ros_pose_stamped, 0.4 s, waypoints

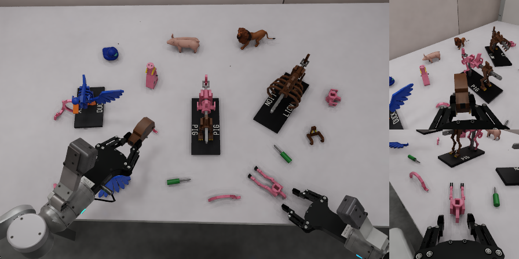R 331 -230 32, 61 72 -33, 77 -63 5, 39. L 441 125 161, 78 -58 -26, -60 -80 0, 21. Camera 156 -5 848, 41 0 -91, -3 -100 -1
right_pose: {position: {x: 0.3315, y: -0.2295, z: 0.0325}, orientation: {x: -0.731, y: -0.361, z: -0.531, w: 0.231}}
right_gripper: {position: 0.0386}
left_pose: {position: {x: 0.4405, y: 0.1253, z: 0.1610}, orientation: {x: 0.752, y: -0.251, z: 0.579, w: 0.190}}
left_gripper: {position: 0.0209}

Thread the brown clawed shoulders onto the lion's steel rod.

right_pose: {position: {x: 0.3459, y: -0.2004, z: 0.0799}, orientation: {x: -0.658, y: -0.547, z: -0.484, w: 0.184}}
right_gripper: {position: 0.0389}
left_pose: {position: {x: 0.4406, y: 0.1254, z: 0.1611}, orientation: {x: 0.753, y: -0.251, z: 0.578, w: 0.190}}
left_gripper: {position: 0.0000}
